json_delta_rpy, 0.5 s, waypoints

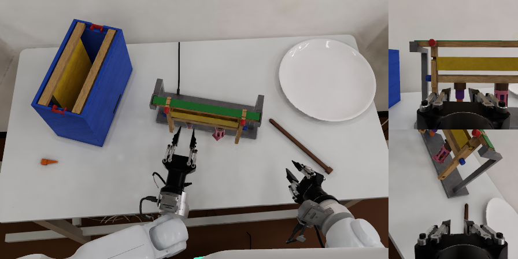R 417 -242 121, 75 17 -63, 62 -51 60, 28. L 529 38 119, 98 -21 0, -21 -98 1, 38. Camera 108 26 1081, 40 -1 -91, -2 -100 0

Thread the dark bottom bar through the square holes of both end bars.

{"right": {"position": {"x": 56.8, "y": -95.1, "z": -50.1}, "rotation": {"roll": 15.9, "pitch": 30.0, "yaw": -5.7}}, "left": {"position": {"x": -14.5, "y": 2.8, "z": 0.5}, "rotation": {"roll": 0.1, "pitch": 0.1, "yaw": 0.0}}}
